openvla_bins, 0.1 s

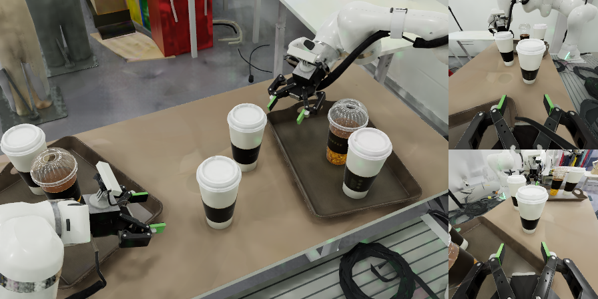R 154 -89 1127, -54 81 -22, -80 -42 42, 83. L -144 131 904, 79 -2 62, 50 62 -61, 83. Camera 826, 0 -71 -71

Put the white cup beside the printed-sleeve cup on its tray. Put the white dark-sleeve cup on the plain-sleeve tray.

119 130 126 128 128 128 255 139 126 130 127 132 132 254
